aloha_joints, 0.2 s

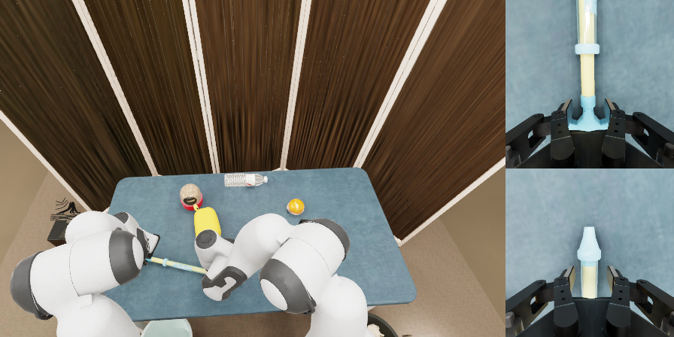R joints 18 19 26 -142 -22 158 120, 322 93 38, 0 0 -100, -97 23 0, 44. L joints 5 12 13 -152 -10 163 85, 396 394 39, 0 0 -100, -97 23 0, 44. Camera -42 -45 1160, 63 -2 -77, -2 -100 0
[0.093, 0.211, 0.227, -2.645, -0.167, 2.845, 1.491, 0.51, 0.308, 0.333, 0.448, -2.476, -0.377, 2.754, 2.102, 0.51]

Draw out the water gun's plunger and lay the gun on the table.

[0.099, 0.228, 0.217, -2.640, -0.180, 2.858, 1.500, 0.44, 0.316, 0.348, 0.434, -2.468, -0.391, 2.762, 2.109, 0.44]
